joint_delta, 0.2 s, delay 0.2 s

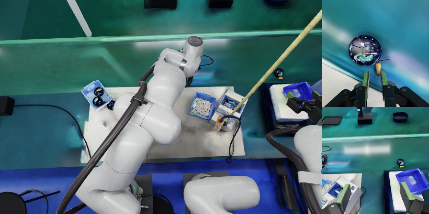R joints 2 -56 -58 -154 -2 155 -53, 351 -542 380, 83 1 -56, 1 -100 -1, 91. L joints -35 48 5 -85 -6 130 -60, 610 -159 27, -3 1 -100, 57 -82 -3, 25. Camera 63 -5 1114, 33 0 -95, -3 -100 -2

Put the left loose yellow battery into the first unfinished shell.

R500500500500500500500501 L494519504502499535481501
